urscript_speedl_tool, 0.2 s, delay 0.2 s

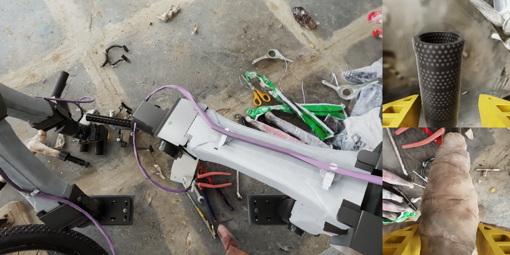R 11 523 85, 12 99 6, -96 11 24, 44. L -369 772 163, 27 96 -3, 96 -27 9, 48. Camera 799, 0 97 26, 100 0 0

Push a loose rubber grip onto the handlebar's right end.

speedl(in_tool([0.000, 0.000, 0.000, 0.00, 0.00, 0.00]), a=5) # right
rq_move(255) # right
speedl(in_tool([0.005, -0.003, 0.003, 0.02, 0.03, 0.01]), a=5) # left
rq_move(247) # left
